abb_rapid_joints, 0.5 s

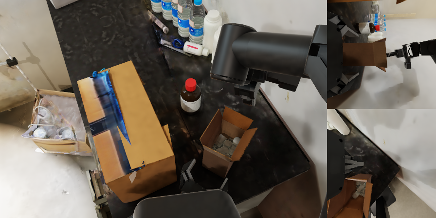R joints -130 -20 136 -89 92 -71 -33, 465 -236 204, -5 -20 -98, -86 51 -6, 0. L joints -11 31 -74 -111 12 -8 36, 310 -106 104, 79 -62 5, -62 -79 -1, 102. Camera 11 3 997, 50 2 -87, -8 -99 -7
T_ROB_R: MoveAbsJ [-129.6,-19.6,136.1,-89.0,91.6,-70.9,-32.9], vmax, fine, tool0;
T_ROB_R: g_MoveTo 0.0;
T_ROB_L: MoveAbsJ [-11.1,31.0,-73.9,-111.4,12.3,-8.2,36.2], vmax, fine, tool0;
T_ROB_L: g_MoveTo 102.3;

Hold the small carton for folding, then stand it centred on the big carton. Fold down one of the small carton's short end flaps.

T_ROB_R: MoveAbsJ [-129.4,-19.7,136.1,-89.7,90.8,-70.6,-31.8], vmax, fine, tool0;
T_ROB_L: MoveAbsJ [-12.7,28.1,-72.8,-108.6,13.8,-7.6,34.9], vmax, fine, tool0;
T_ROB_L: g_MoveTo 103.6;
